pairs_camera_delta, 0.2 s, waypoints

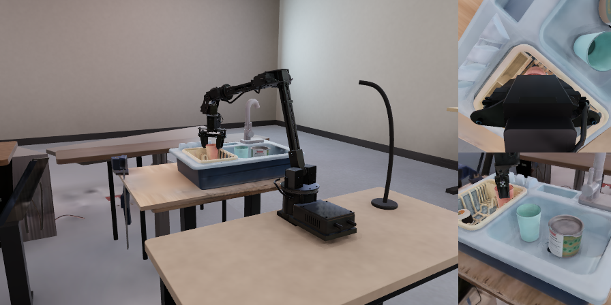R -58 -28 1164, 1 97 23, 91 9 -40, 42. Camera 326, 0 -97 -23

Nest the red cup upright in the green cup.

position x=+9 y=-40 z=-9 rotation rx=+0.2 ry=+0.9 rz=+0.2 grip=-6
